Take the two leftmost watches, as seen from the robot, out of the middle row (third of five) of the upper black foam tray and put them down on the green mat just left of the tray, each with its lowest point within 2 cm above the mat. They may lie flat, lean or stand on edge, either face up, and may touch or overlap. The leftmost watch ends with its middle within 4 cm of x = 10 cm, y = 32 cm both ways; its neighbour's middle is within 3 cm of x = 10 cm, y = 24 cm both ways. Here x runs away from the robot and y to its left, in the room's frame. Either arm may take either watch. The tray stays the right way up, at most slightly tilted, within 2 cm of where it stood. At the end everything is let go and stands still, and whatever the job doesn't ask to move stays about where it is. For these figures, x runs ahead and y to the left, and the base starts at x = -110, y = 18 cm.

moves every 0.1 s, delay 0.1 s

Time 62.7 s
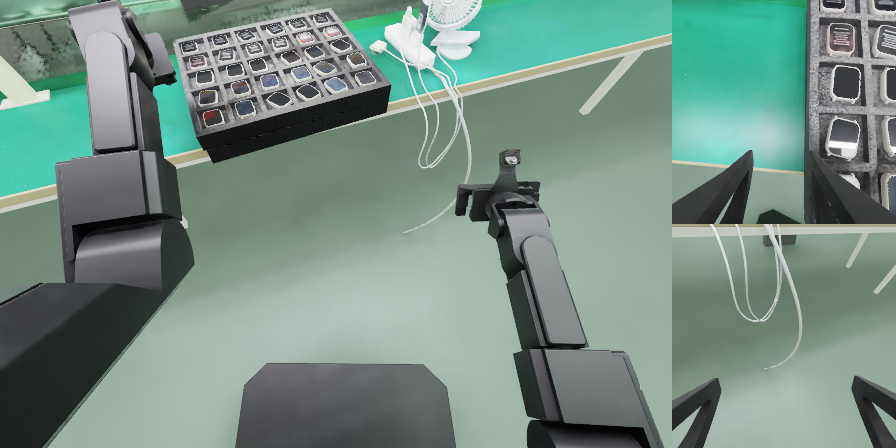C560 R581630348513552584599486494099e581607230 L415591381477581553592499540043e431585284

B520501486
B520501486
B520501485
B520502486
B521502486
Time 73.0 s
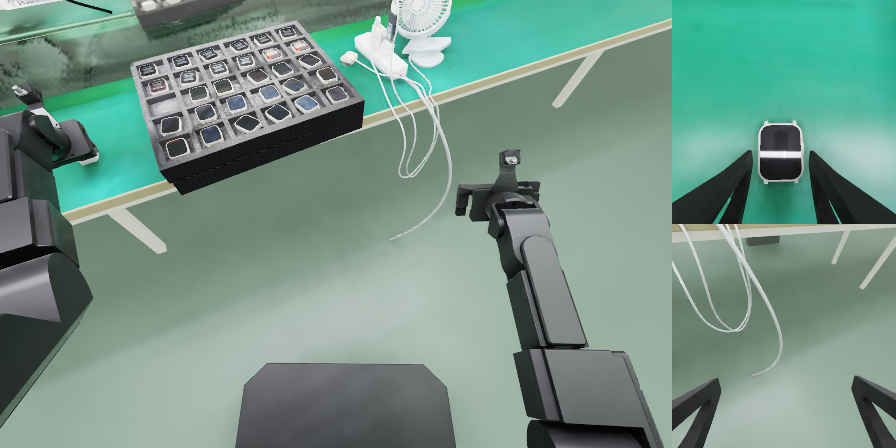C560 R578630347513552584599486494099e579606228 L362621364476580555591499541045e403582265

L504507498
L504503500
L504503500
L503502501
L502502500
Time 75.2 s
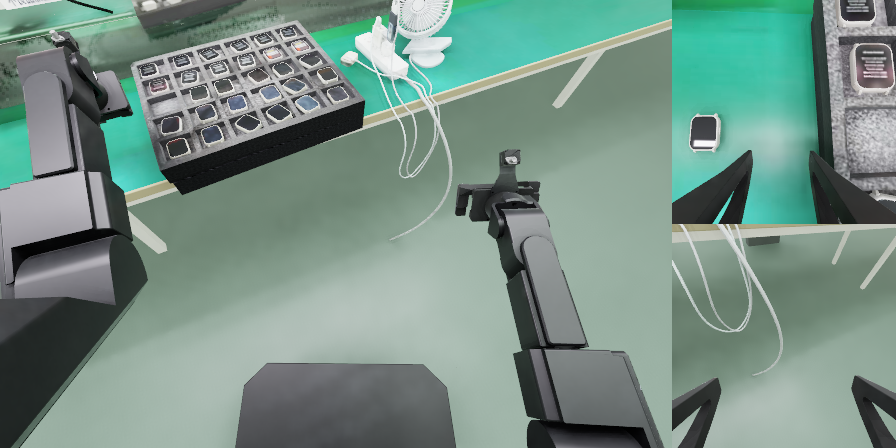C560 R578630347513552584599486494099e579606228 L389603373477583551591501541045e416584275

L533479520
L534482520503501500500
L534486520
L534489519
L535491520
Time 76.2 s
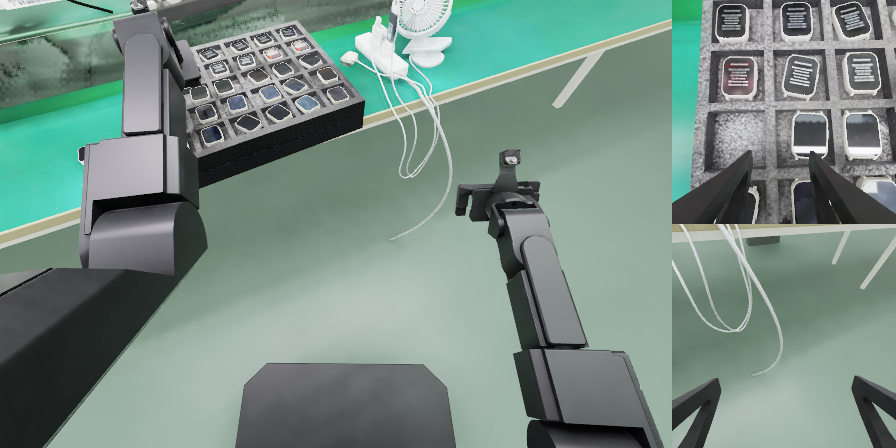C560 R578630347513552584599486494099e579606228 L418598386477582552591500541045e433581287

L510497508
L506497507
L503498506
L502500504
L503500504
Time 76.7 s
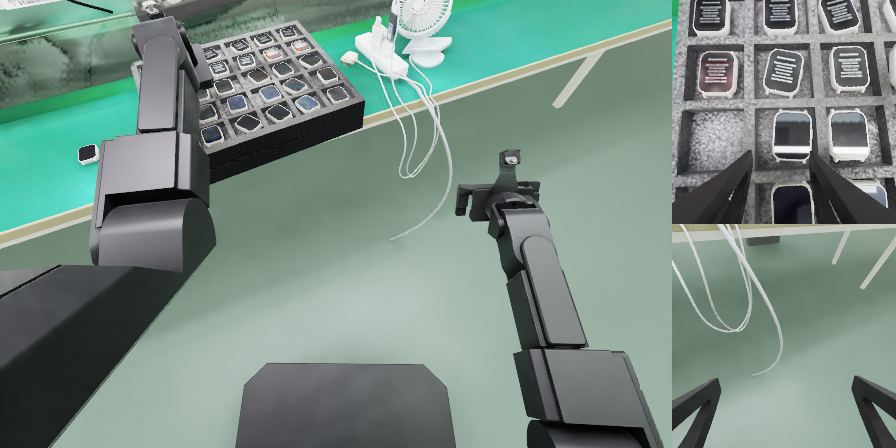C560 R578630347513552584599486494099e579606228 L423601389477582552591500540045e436581288

L502501504
L501502503
L500500502
L500498502
L500496502
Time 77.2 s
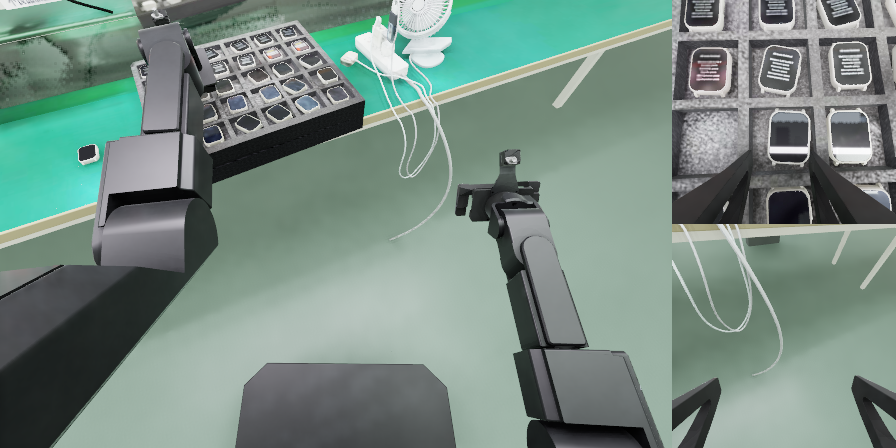C560 R578630347513552584599486494099e579606228 L423603389477582552591500540045e437581288

L500496502
L500496502
L500495502
L500497502
L500496502
L500497502
L500497501
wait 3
L502501500
L504503500
L504505500
L502507499
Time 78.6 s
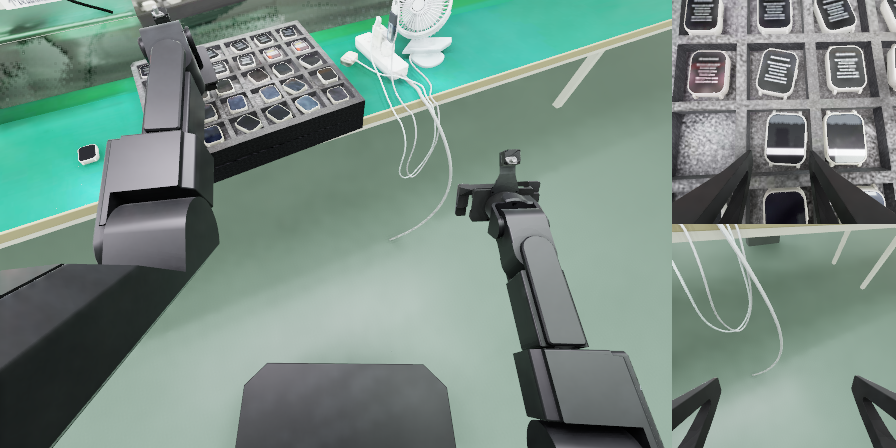C560 R578630347513552584599486494099e579606228 L424602390477581553591500541045e437581288

L499510499
L498511499
L497511500
L495509502
L495506502
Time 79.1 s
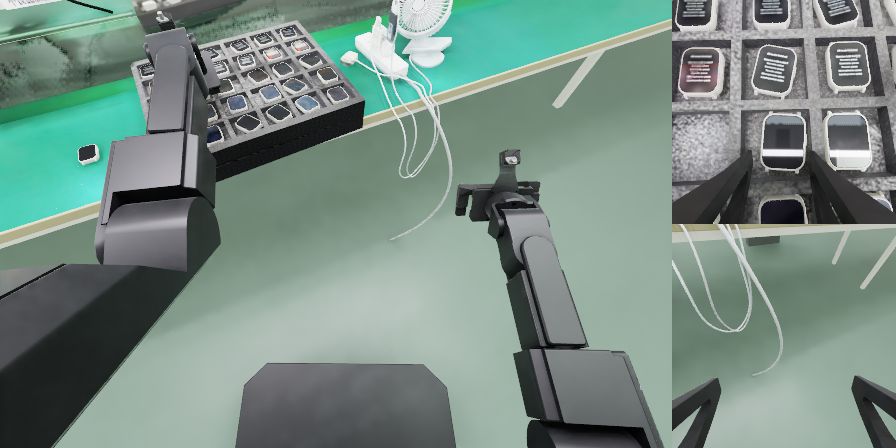C560 R578630347513552584599486494099e579606228 L424605390476581553591500540045e437581288

L493502504
L492502505
L492503504
L494503501499499500481
L495503500499499500482
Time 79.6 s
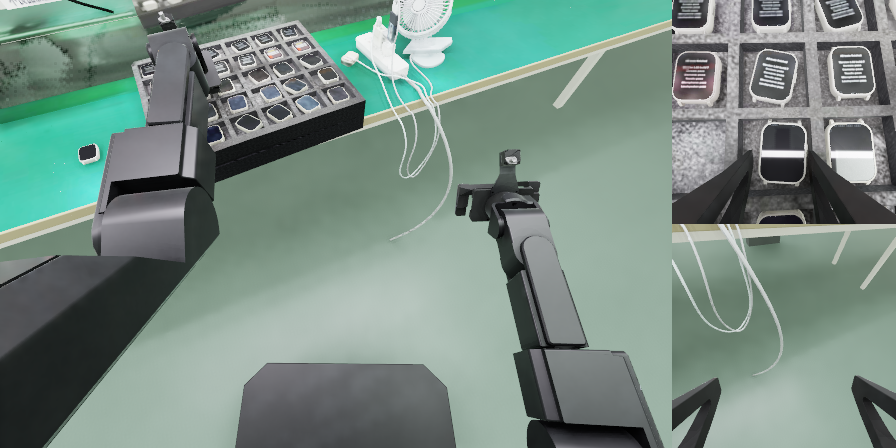C560 R578630347513552584599486494099e579606228 L424606393476581553591500541040e437579290

L495502499499500500489
L494501499499500500490
L494501499500499500490
L495501499
L496501499
L496501498
L496501498
L495501499
L496501499
L496501499
L497501499
L498501499
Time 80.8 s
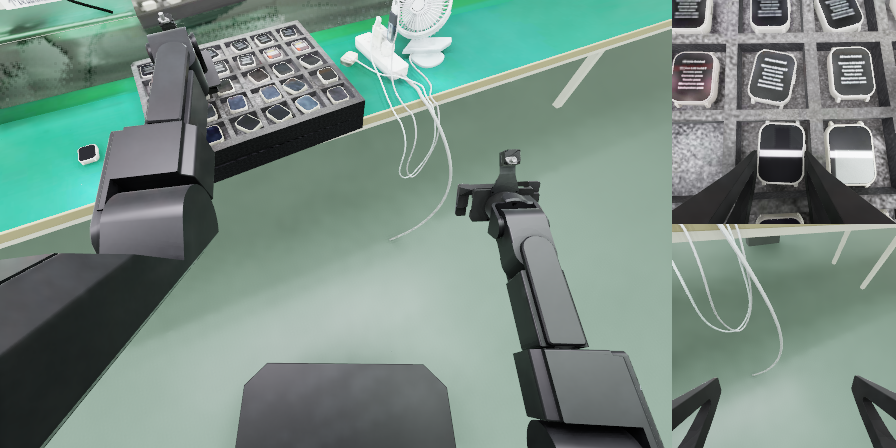C560 R578630347513552584599486494099e579606228 L423606393477582553591500541036e437578291

hold
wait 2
L499494499
L500489499
L498478498
L497468499
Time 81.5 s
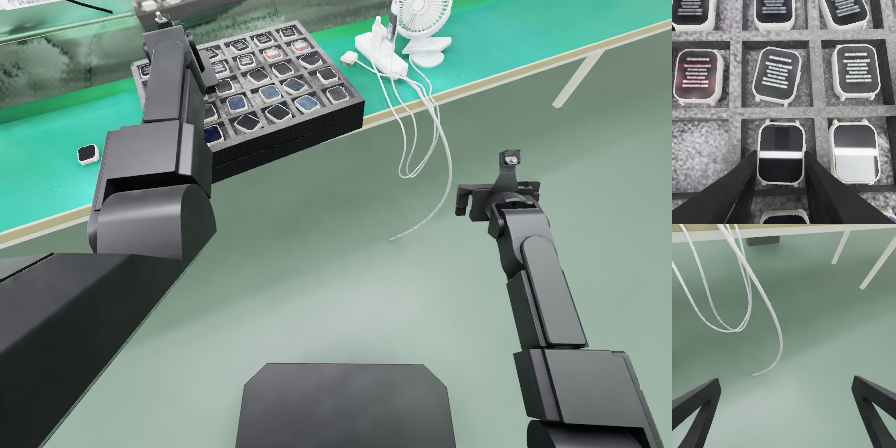C560 R578630347513552584599486494099e579606228 L422606392477583551591500541036e436578290

L484470495503501501490
L473479489503501502490
L474487488503499502490
L476496486
L478497486
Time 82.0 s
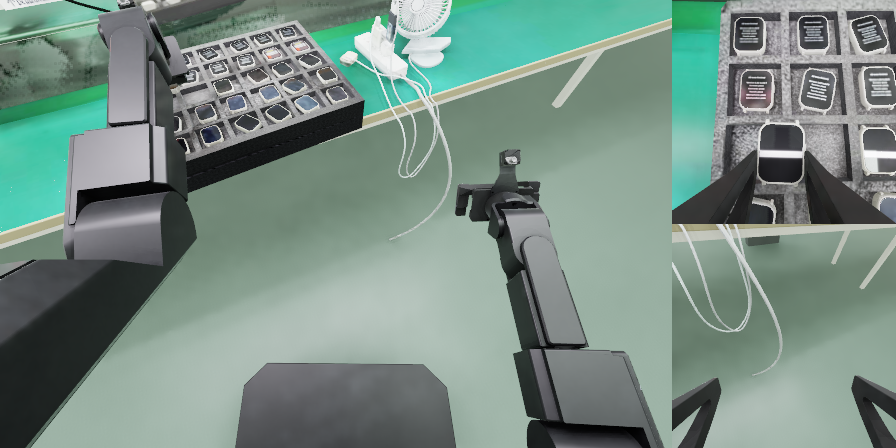C560 R578630347513552584599486494099e579606228 L412597388475582552591501542036e430579288

L468495484
L476494489
L478495489
L479496488
L468497483
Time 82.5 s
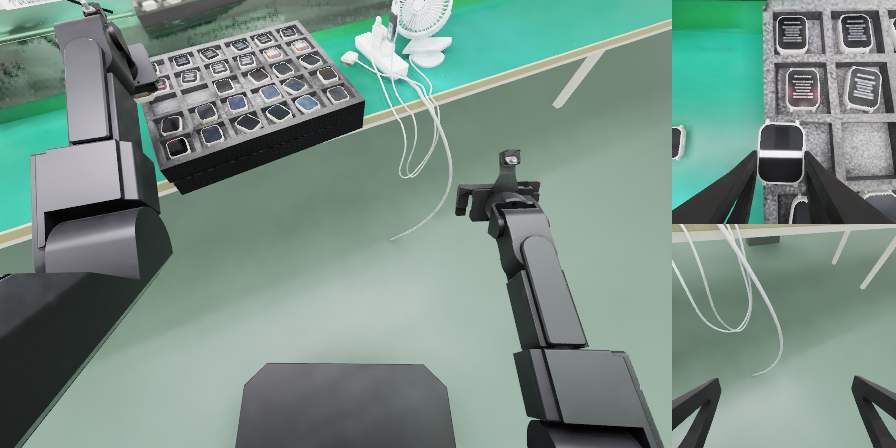C560 R578630347513552584599486494099e579606228 L401597382477582552591500541036e423581283

L476497487
L480502489
L481508489
L472515483
L480510488
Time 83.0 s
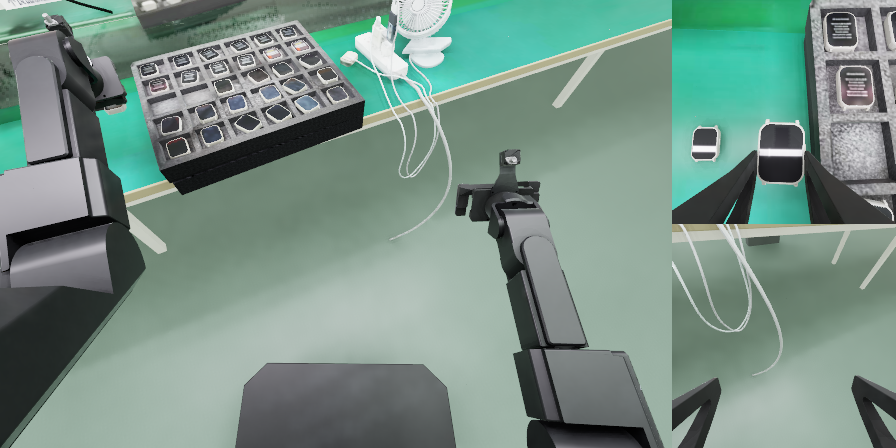C560 R578630347513552584599486494099e579606228 L386599375477582553591500541036e415582276

L491519494
L500530499
L500538495
L503536495497501498490
L505527498
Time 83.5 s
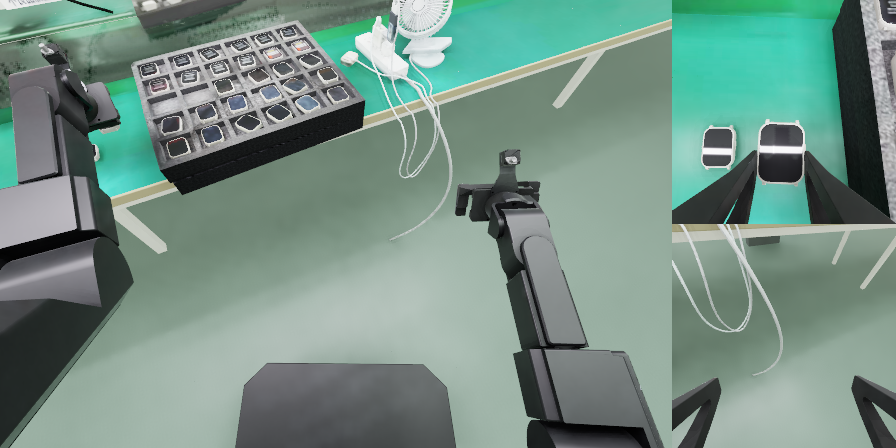C560 R578630347513552584599486494099e579606228 L379608373475581554591500542036e412584272

L506521501
L507518500
L509517500
L510514501
L510513501
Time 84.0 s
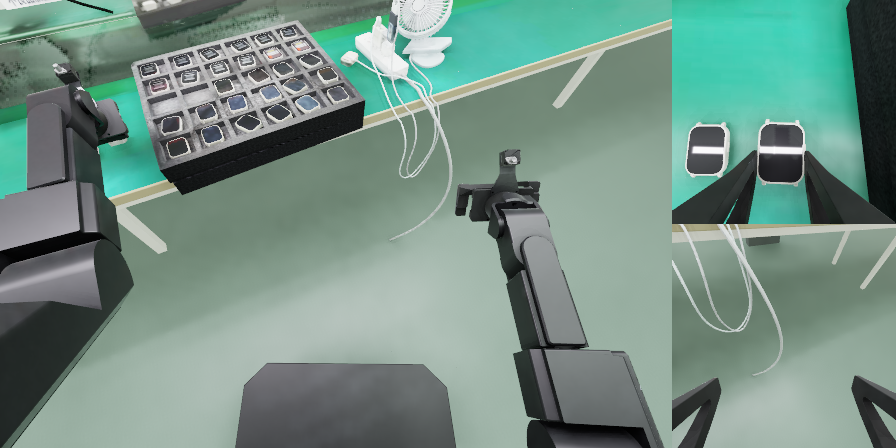C560 R578630347513552584599486494099e579606228 L378617372475581553591501542036e412584272

L510512501
L510510501
L510510501
L510511501
L510511501499501499514
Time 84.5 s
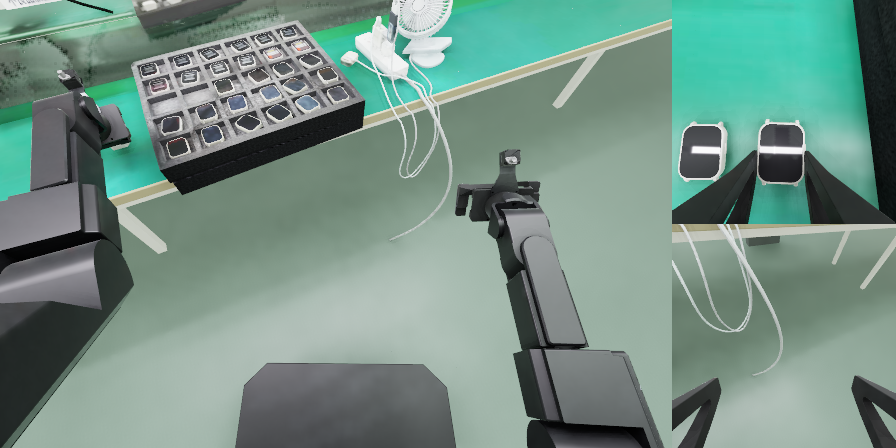C560 R578630347513552584599486494099e579606228 L378620372475581553591501542036e412584272

L510509501499501499508
L511506501500502500505
L511504502
L511504502
L511504502
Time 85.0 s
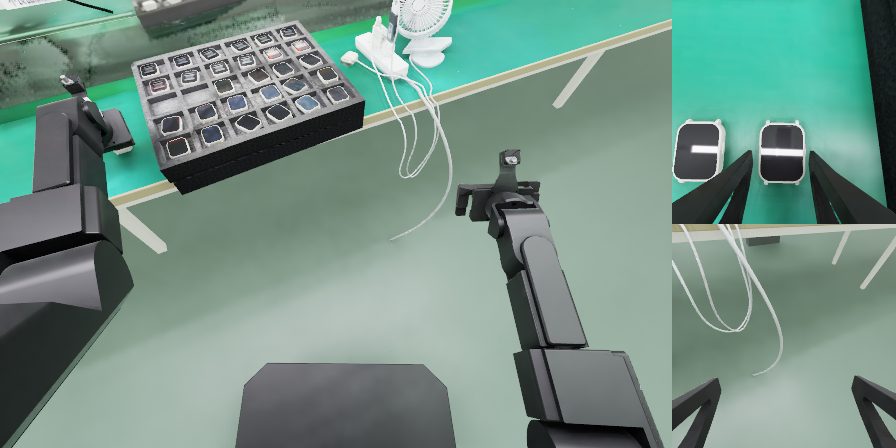C560 R578630347513552584599486494099e579606228 L378622372475581552590501543045e412584271

L511503502
L508503501
L504500501
L501497502
L501497502
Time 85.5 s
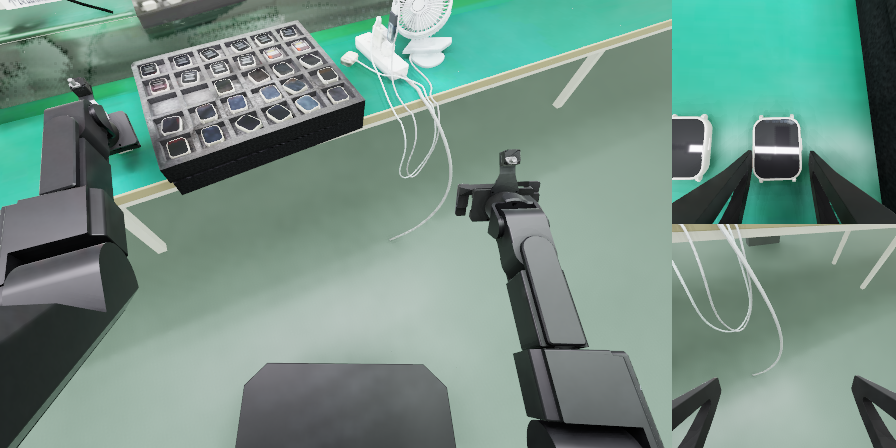C560 R578630347513552584599486494099e579606228 L380623372476582552591500542045e413585271

L501498502
L501498501
L501498501
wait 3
L500493500
L500487500
L499474500
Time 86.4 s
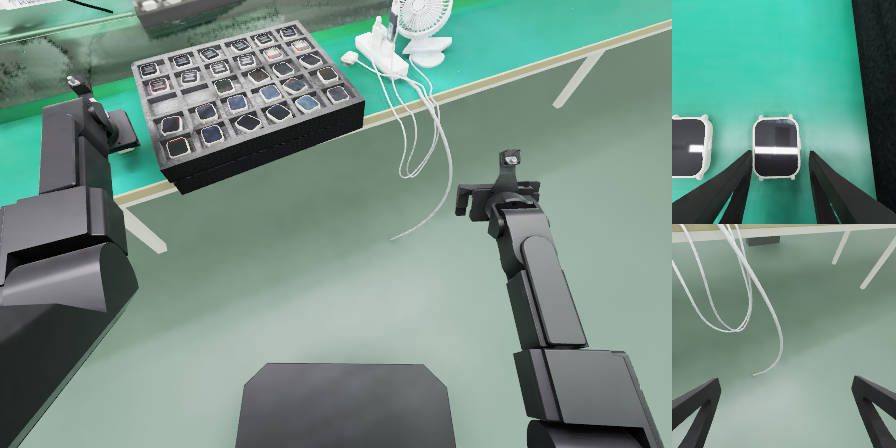C560 R578630347513552584599486494099e579606228 L380622372476582552591500541045e413585271

L499467499
L498458494
L498456488
L497462485503499501500
L497471483
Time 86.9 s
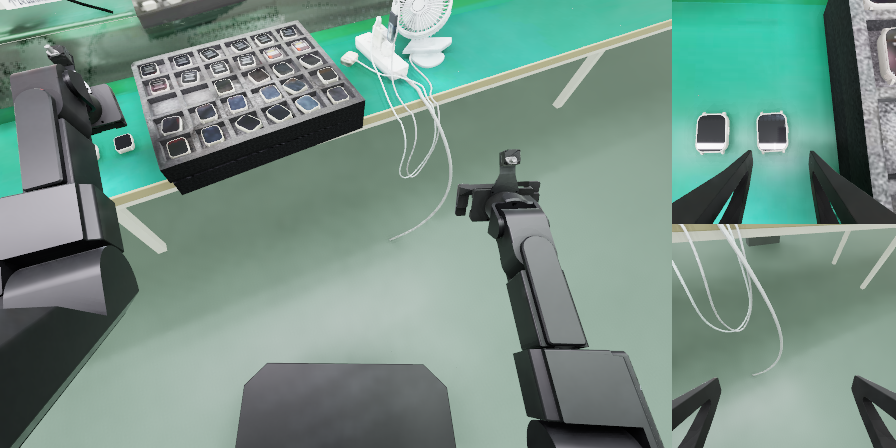C560 R578630347513552584599486494099e579606228 L384606369478582552592500539045e413586270

L495479484
L495482487
L493488492
L492494495
L491499495
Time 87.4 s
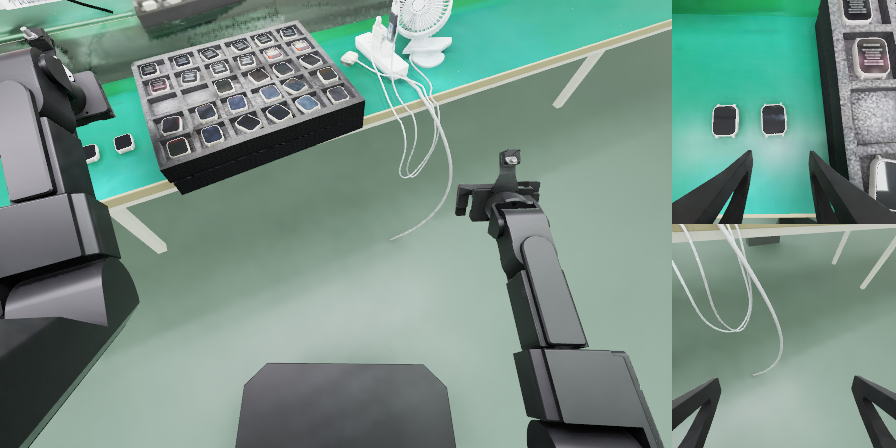C560 R578630347513552584599486494099e579606228 L386598365478581554592499539045e413588267

L491500495
L491500495
L491499495
L492498496
L494498498
L498499499
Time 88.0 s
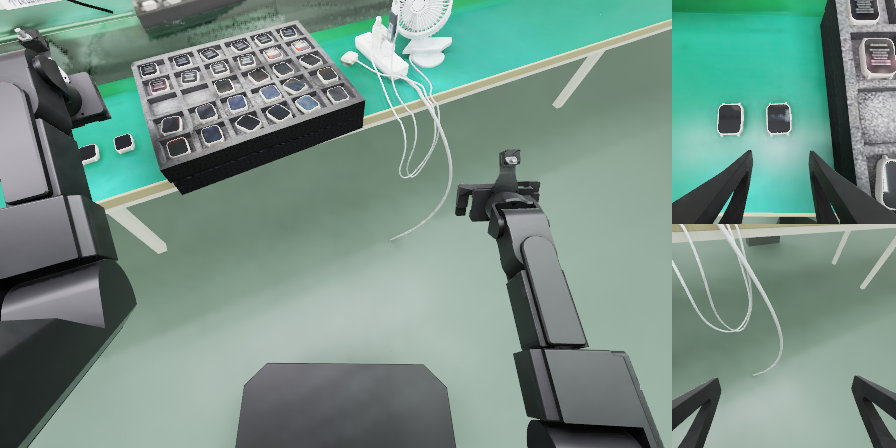C560 R578630347513552584599486494099e579606228 L384598364477582553592499540045e412588267

hold
hold
hold
hold
hold
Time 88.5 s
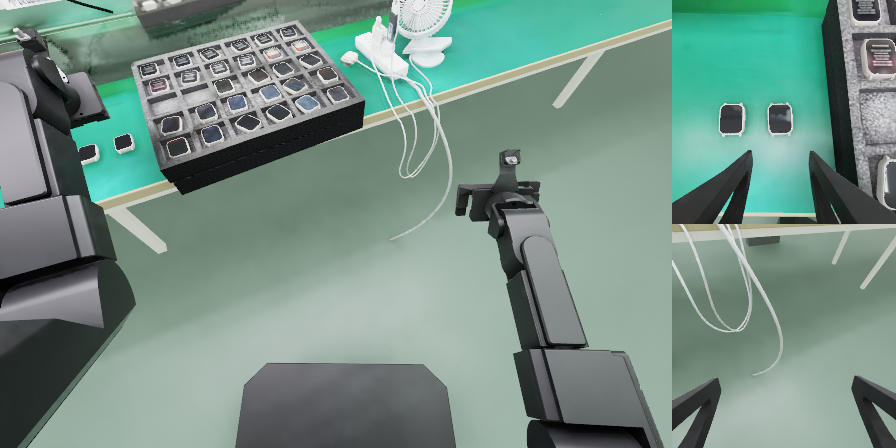C560 R578630347513552584599486494099e579606228 L384598364477581553591500540045e412588267

hold
hold
hold
hold
hold
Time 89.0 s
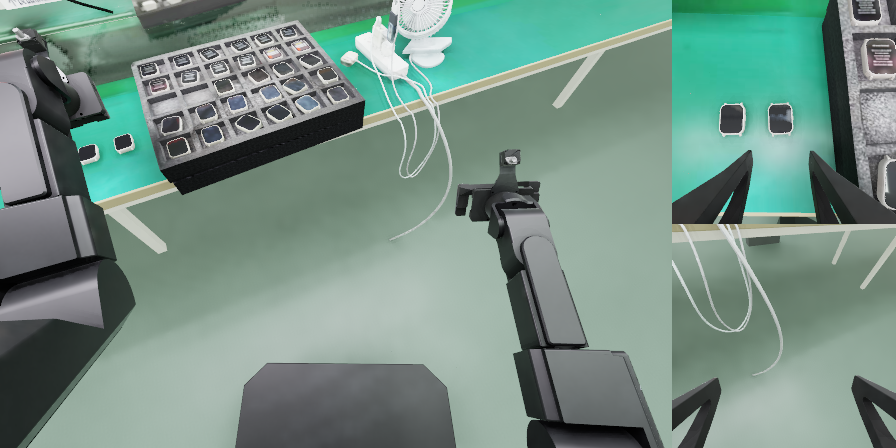C560 R578630347513552584599486494099e579606228 L384598364477581553591500540045e412588267

hold
hold
hold
hold
hold
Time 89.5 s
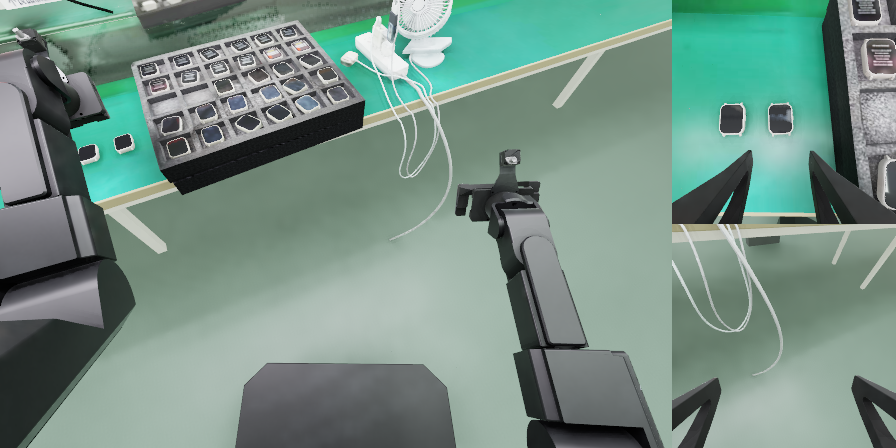C560 R578630347513552584599486494099e579606228 L383598364477581553591500540045e412588267

done
